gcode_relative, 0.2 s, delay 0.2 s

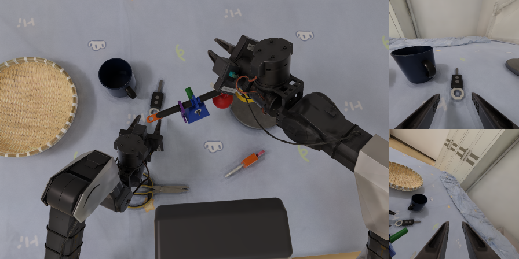R 494 -37 321, 76 46 -45, 64 -49 59, 23. L 431 135 42, 84 -21 -50, -24 -97 1, 52. Camera 168 32 1002, 23 -2 -97, -8 -100 0

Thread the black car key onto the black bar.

T1 G91 G1 X0.0 Y0.0 Z0.0 A0.0 B0.0 C0.0 S23.0
T2 G91 G1 X5.1 Y-2.4 Z-5.7 A0.4 B-0.1 C0.0 S51.8
